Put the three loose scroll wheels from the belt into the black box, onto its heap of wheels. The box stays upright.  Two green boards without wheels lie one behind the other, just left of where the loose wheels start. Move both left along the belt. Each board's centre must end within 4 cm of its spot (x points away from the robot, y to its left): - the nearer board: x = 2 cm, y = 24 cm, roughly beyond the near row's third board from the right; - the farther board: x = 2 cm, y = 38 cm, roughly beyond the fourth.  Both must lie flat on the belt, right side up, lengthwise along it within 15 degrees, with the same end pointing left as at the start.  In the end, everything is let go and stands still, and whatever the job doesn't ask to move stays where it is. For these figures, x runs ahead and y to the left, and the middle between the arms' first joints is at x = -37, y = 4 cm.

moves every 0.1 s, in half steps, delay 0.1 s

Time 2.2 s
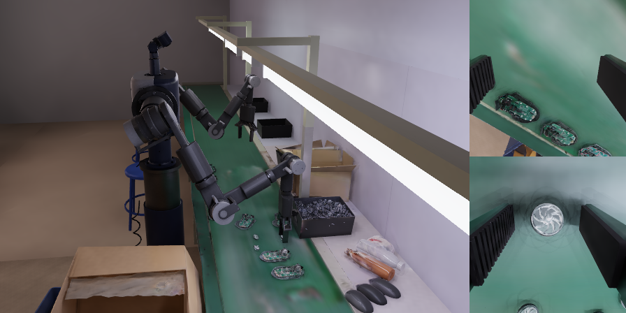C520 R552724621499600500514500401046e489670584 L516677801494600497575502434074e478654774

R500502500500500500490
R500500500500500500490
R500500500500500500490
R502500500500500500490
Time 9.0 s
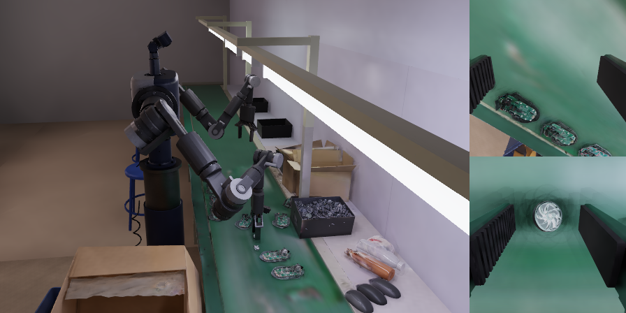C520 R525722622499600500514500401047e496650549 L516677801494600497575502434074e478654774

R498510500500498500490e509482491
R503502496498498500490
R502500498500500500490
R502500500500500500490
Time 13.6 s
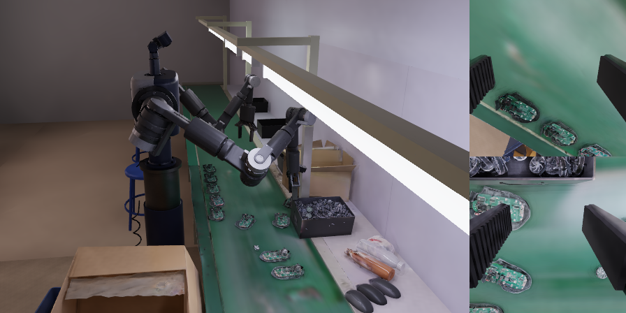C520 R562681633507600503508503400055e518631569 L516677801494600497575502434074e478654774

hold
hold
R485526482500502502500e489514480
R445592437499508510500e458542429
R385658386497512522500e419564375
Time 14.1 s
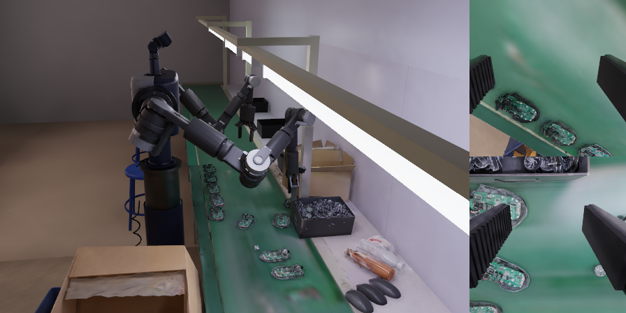C520 R558688629505600504505504400055e512634561 L516677801494600497575502434074e478654774

R333680354494514529500e391562349
R318656360492512529500e387542360
R361600401493508523500e419518405
R434540452496504512500e463504460
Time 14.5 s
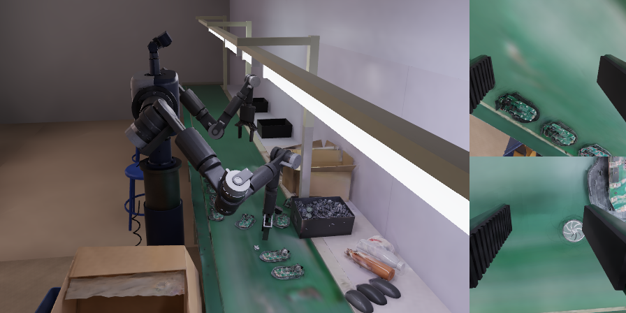C520 R525718604486599500497500400055e496642539 L516677801494600497575502434074e478654774

R486508488
hold
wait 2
R498510498498500500495
R499522496498500500495
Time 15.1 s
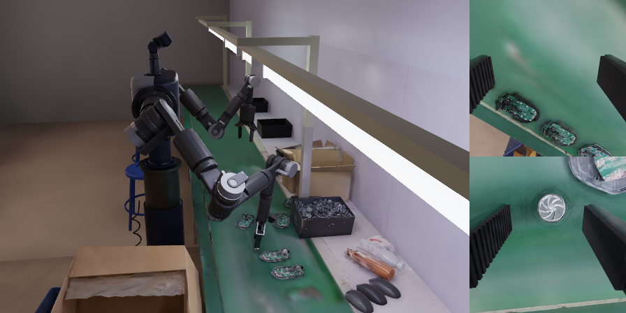C520 R525719603486599500497499400055e493643536 L516677801494600497575502434074e478654774

R497524495500498500495
R497520495500498500490
R498514498500500500490
R498510500500500500490e503490494
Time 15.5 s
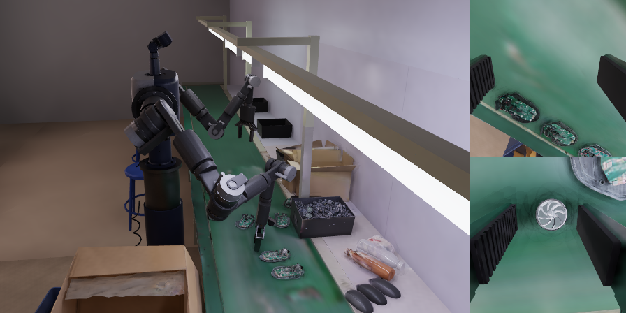C520 R524723603486599500497500400039e492644536 L516677801494600497575502434074e478654774

R498504500500500500490e505488495
R503500496498500500490
R500500498500500500490
R500500500500500500490
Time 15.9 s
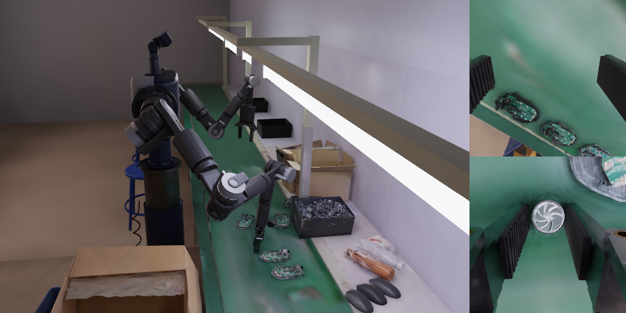C520 R524723603486599500497499400026e493643535 L516677801494600497575502434074e478654774

R500500500500500500490
R500498502500500500490
R500500500500500500495
R500500500500500500495
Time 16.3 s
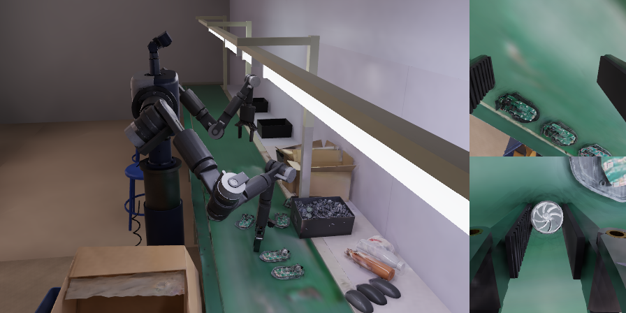C520 R524723603486599500497499400024e493642535 L516677801494600497575502434074e478654774

R506472503500498498495
R515444508500498498505
R543436523501488494500
R565438536501480490500
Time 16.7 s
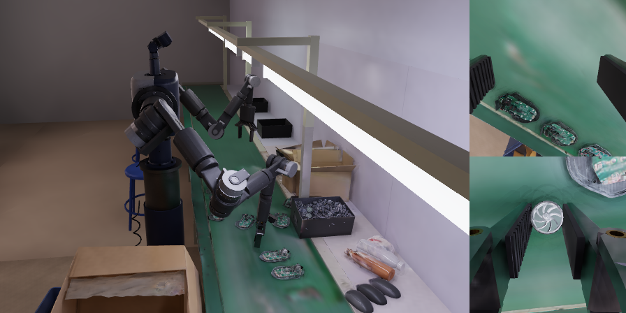C520 R527715604487599499502499400024e497640537 L516677801494600497575502434074e478654774

R575438543502478488500
R576440544502476488500e552462542
R576440544502476488500e550458542
R576438544502478488500
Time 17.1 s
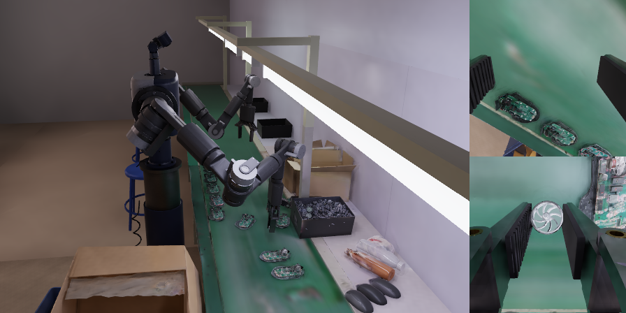C520 R543703612495600499519500402024e506634546 L516677801494600497575502434074e478654774

R576440546502478488500
R576440546501478490500
R575440543501478490500
R574438545502478488500
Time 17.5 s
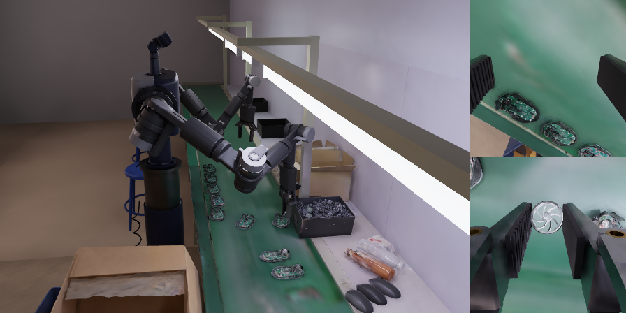C520 R560690622504600500537498407024e515626556 L516677801494600497575502434074e478654774

R565446540501480490500
R558452535501482492500
R532472519501490496500
R509490507
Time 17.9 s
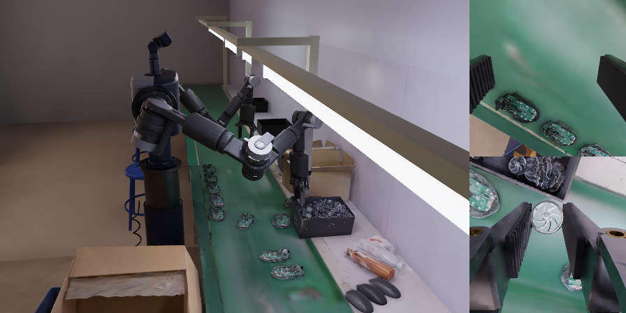C520 R569682627508600501546497411024e519621562 L516677801494600497575502434074e478654774

hold
hold
R513508510502498498500e501504508
R546530531505490495500e502514527
R578556548505480491500e505522547
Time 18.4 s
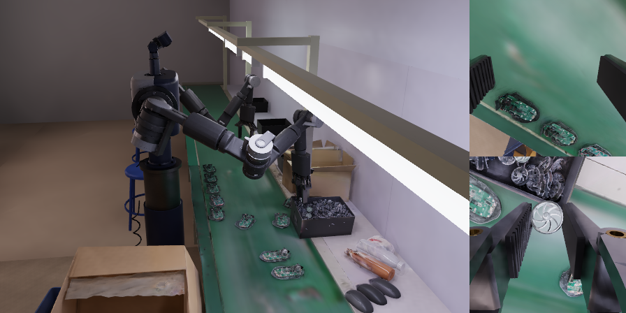C520 R577687631512599503552497414024e520623566 L516677801494600497575502434074e478654774

R591576556504474488500e505530563
R586586549500472488500e502532567
R565580540497474492500e499528559
R535554523497484495500e498518540
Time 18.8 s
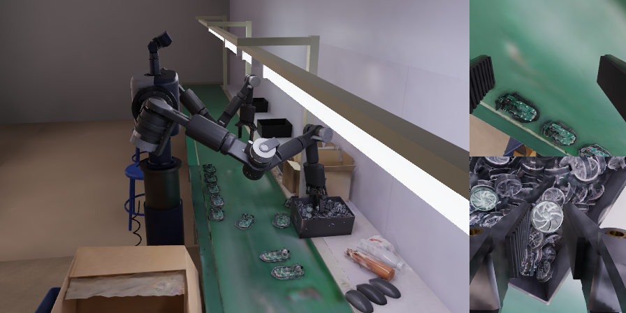C520 R593701638519598506566492425024e520627575 L516677801494600497575502434074e478654774

R510522512e500508516
R502506502
hold
hold
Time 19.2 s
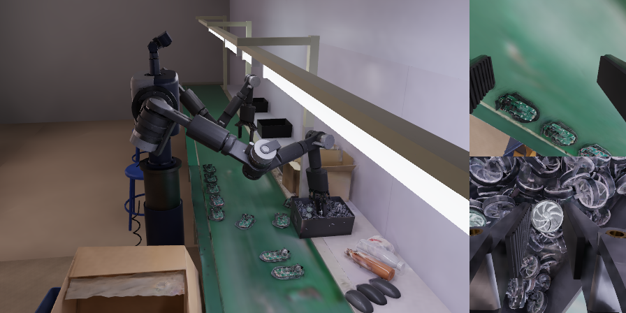C520 R594704640519598506568491427024e520628578 L516677801494600497575502434074e478654774

hold
R500500500500500500535
R500498500500500500535
R492468503502500500527
R483440504502498498509
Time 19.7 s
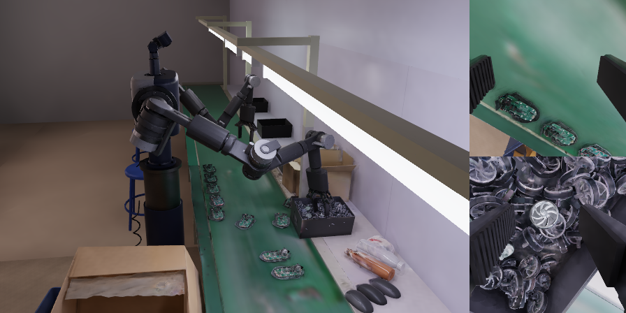C520 R593702640518598506568492427056e520628576 L516677801494600497575502434074e478654774

R458428510509496495500
R431432516513492492500
R421438513514490490500
R417442512513490492500
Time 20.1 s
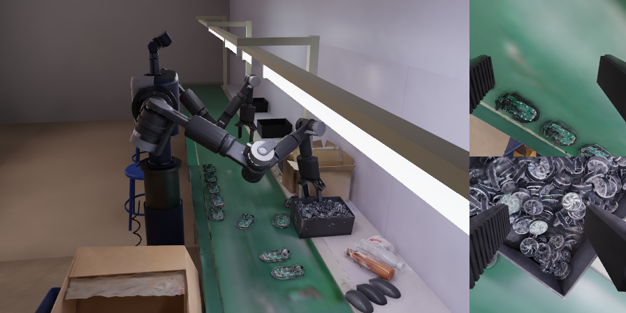C520 R578686645523596517572495430057e518628566 L516677801494600497575502434074e478654774

R417442514513490492500
R417442514513492492500
R425448513511492492500
R436454511511492494500
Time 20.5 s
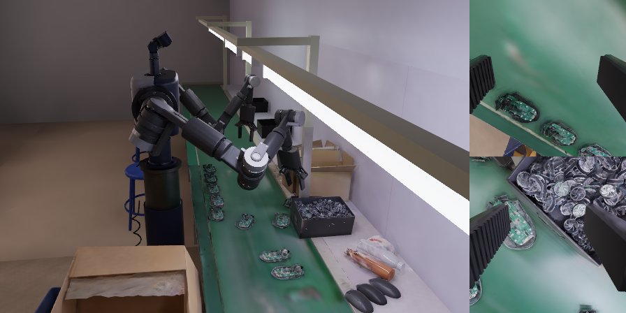C520 R564675648527593527575497434057e515628557 L516677801494600497575502434074e478654774

R465474505507496497500
R492494499e500490488
Re501490494
hold
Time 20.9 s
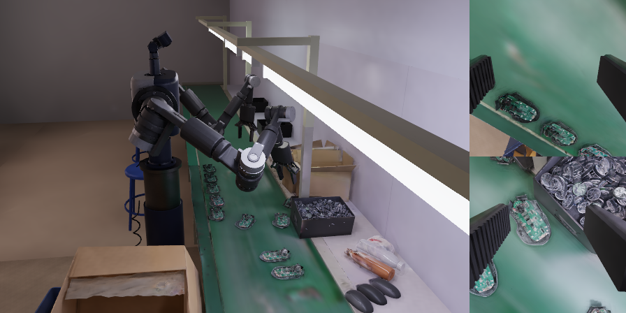C520 R559672649528591530576498436057e514628554 L516677801494600497575502434074e478654774

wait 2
R498502502500498500500e498500498
R493512509502492502500e495506493
R483526520508486503500e490514488
R476540527511480506500e481522481
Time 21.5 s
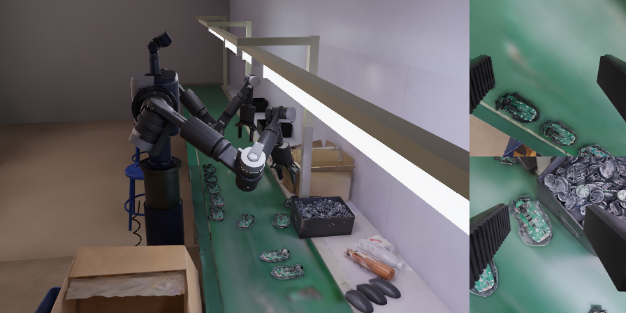C520 R557675653524590536581501442057e512630552 L516677801494600497575502434074e478654774

R469552532513476508500e477528480
R465556535517474507500e471532478
R462558537521474505500e466536473
R463560535523476505500e462536470
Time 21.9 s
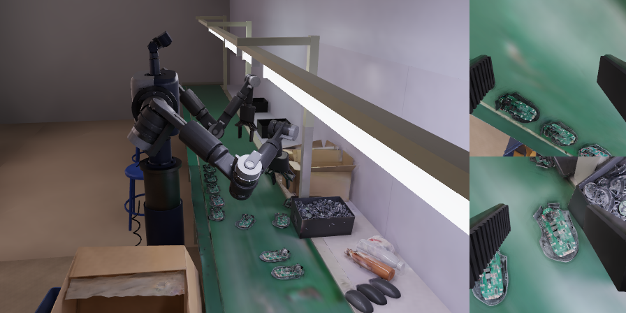C520 R550685662512584553591511461057e506636547 L516677801494600497575502434074e478654774

R467560532526478504500e460536470
R474558526526482500500e456534467
R483556518527488496500e453532465
R493556507525494494500e451530464
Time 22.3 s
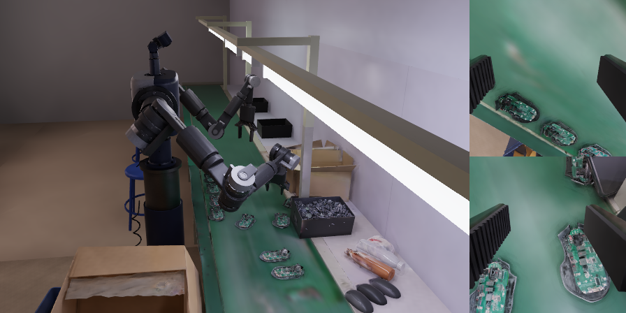C520 R546693668507573568596514475057e498642541 L516677801494600497575502434074e478654774

R501558494521500493500e450528466
R511560483520504491500e452524469
R518560472516508488500e454518469
R522562463510510489500e458514472
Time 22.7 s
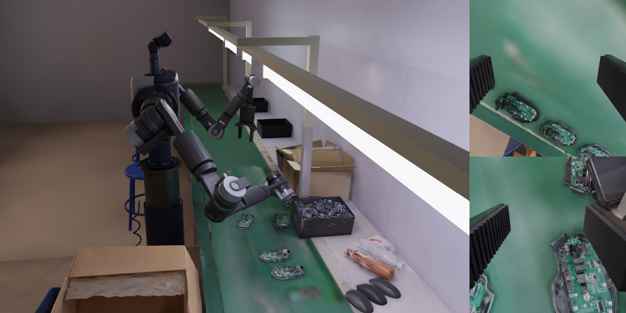C520 R549704667514560579597509476057e489646535 L516677801494600497575502434074e478654774

R520560458506510489500e461512476
R521554457501512490500e467510479
R516548460499510492500e472506484
R511536467499508494500e480504487
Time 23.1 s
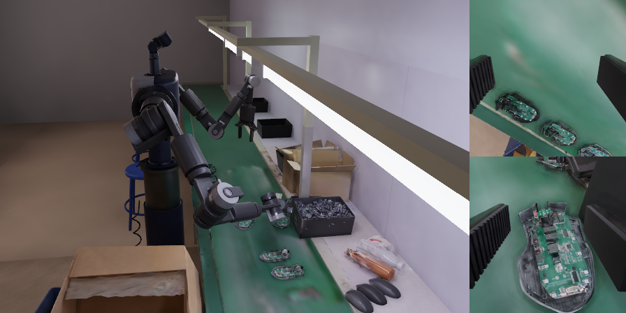C520 R555714658526556579595500469057e482648531 L516677801494600497575502434074e478654774

R505524479e487502492
R501510492e494500497
hold
hold
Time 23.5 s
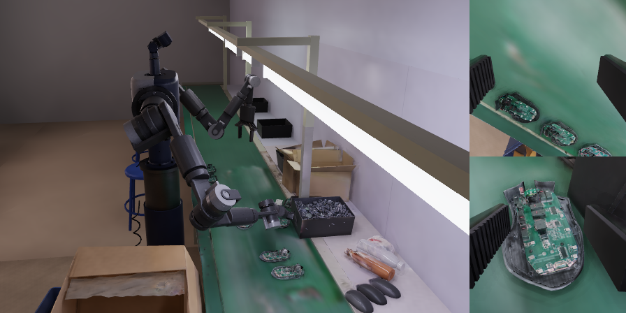C520 R555717656527556578595500467057e480649530 L516677801494600497575502434074e478654774

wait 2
R500502500
R498504500
R500506500
R500506502
R500506502
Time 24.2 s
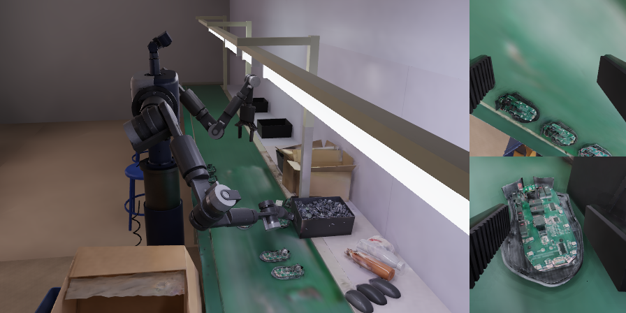C520 R555718656527557578594500467057e480649530 L516677801494600497575502434074e478654774

R500504502
R500504502
R498506500
R498506500
